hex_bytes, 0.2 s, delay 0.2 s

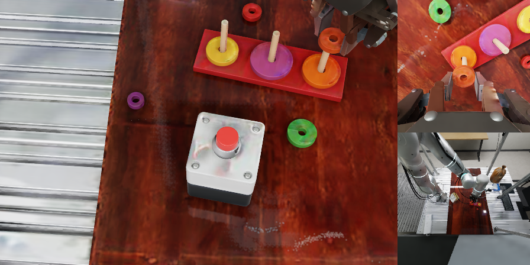R 151 467 357, 9 99 10, -70 0 71, 29. Camera 552, 0 89 45, 100 0 0

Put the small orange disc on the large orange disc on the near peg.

8007FD814800800800FF2
